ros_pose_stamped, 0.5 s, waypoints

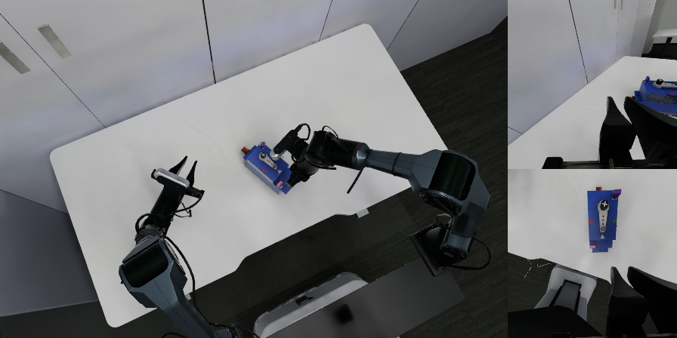R 320 -66 204, 7 3 -100, 41 -91 0, 23. L 469 202 192, 67 -69 -26, -73 -67 -13, 21. Camera 132 192 1229, 23 -13 -96, -43 -90 2
right_pose: {position: {x: 0.3197, y: -0.0659, z: 0.2040}, orientation: {x: -0.977, y: -0.208, z: -0.036, w: 0.006}}
right_gripper: {position: 0.0228}
left_pose: {position: {x: 0.4686, y: 0.2021, z: 0.1918}, orientation: {x: 0.709, y: -0.357, z: 0.575, w: 0.199}}
left_gripper: {position: 0.0214}

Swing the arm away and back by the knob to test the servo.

right_pose: {position: {x: 0.3191, y: -0.0649, z: 0.2007}, orientation: {x: -0.977, y: -0.207, z: -0.041, w: 0.008}}
right_gripper: {position: 0.0237}
left_gripper: {position: 0.0203}
